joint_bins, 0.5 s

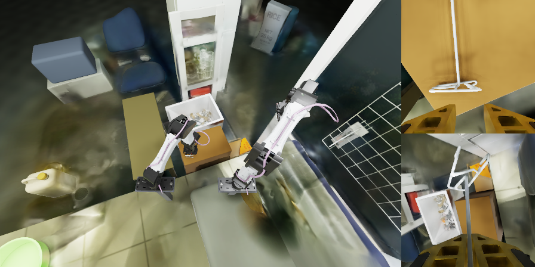R joints -37 86 103 -83 -7 50, 261 -398 629, 39 -15 -91, -92 -11 -38, 3. L joints -32 153 63 10 -2 -26, 299 45 88, 15 -5 -99, -10 -99 3, 24. Camera -197 -12 1264, 49 -1 -87, 1 -100 1

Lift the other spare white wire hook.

62 104 164 133 119 51 0 128 128 128 128 128 128 65
